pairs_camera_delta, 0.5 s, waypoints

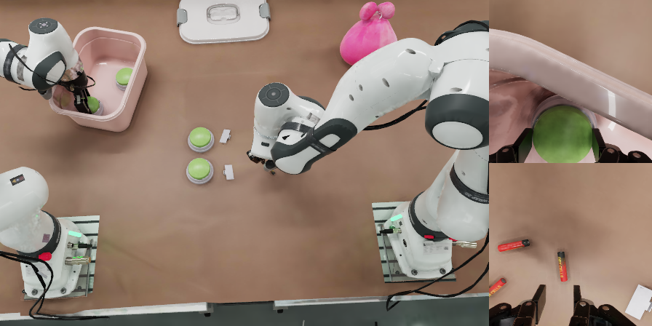R 69 -18 1241, 1 39 92, -88 45 -18, 31. L -517 -195 1334, -3 45 89, -23 -87 43, 66. Camera 1195, -1 -39 -92

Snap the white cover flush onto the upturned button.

R: rotation rx=+0.0 ry=+0.0 rz=-0.1 | L: position x=+8 y=-1 z=+9 rotation rx=+0.6 ry=+1.6 rz=-1.0 grip=+10
